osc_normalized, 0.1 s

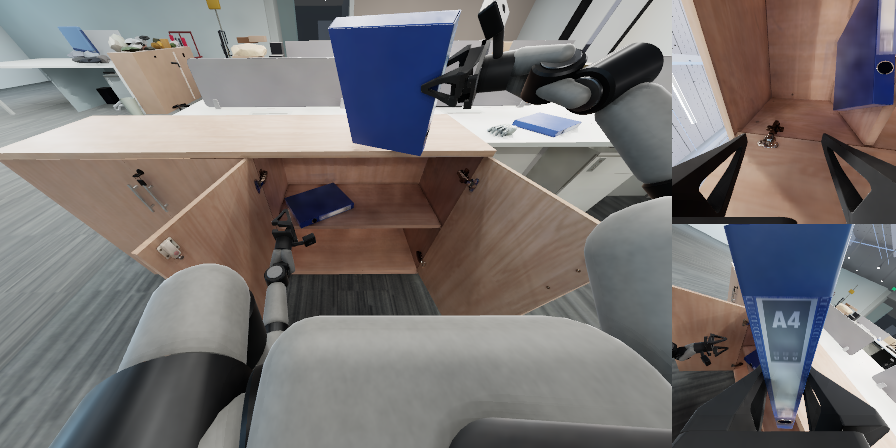R 563 -142 1106, 55 81 -20, 78 -43 46, 37. L 573 242 684, 99 0 17, 17 0 -99, 89. Base. Camera 63 59 1182, 70 0 -72, 0 -100 0

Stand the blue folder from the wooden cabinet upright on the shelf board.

[-0.047, -0.012, 0.037, 0.051, 0.077, 0.004, 1.00, -0.003, 0.000, -0.084, -0.002, 0.014, -0.001, -0.98, 0.000, 0.000, 0.000]
